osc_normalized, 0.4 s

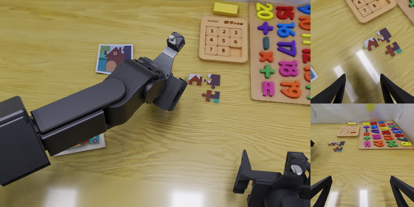R 387 -223 78, 93 1 -36, 0 -100 -3, 100. L 548 -19 53, 48 -33 -81, -54 -84 2, 58. Camera 108 -27 760, 49 4 -87, 8 -100 0

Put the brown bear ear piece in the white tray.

[0.000, 0.000, 0.000, 0.000, 0.000, 0.000, -0.99, 0.150, -0.218, -0.020, -0.006, -0.006, -0.094, -0.19]
